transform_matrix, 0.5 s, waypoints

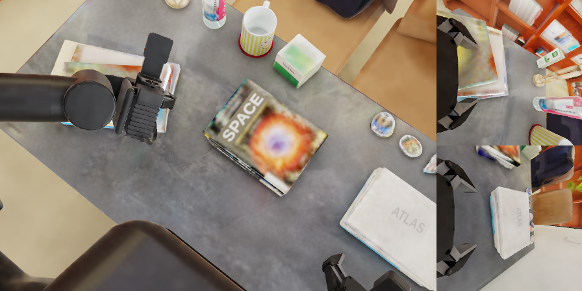R 303 -236 77, 68 -10 -73, -12 -99 3, 107. L 328 368 92, 30 50 -81, 43 -83 -36, 107. Camera 161 18 907, 20 16 -97, 62 -79 0
right matrix: 0.726 -0.118 0.677 0.303 -0.067 -0.993 -0.101 -0.236 0.684 0.028 -0.729 0.077; gripper: 0.107
left matrix: 0.852 0.430 0.298 0.328 0.242 -0.829 0.504 0.368 0.464 -0.358 -0.811 0.092; gripper: 0.107

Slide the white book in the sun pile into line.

right matrix: 0.727 -0.118 0.676 0.303 -0.067 -0.993 -0.101 -0.236 0.683 0.028 -0.730 0.077
left matrix: 0.853 0.431 0.295 0.310 0.241 -0.825 0.511 0.410 0.463 -0.364 -0.808 0.093
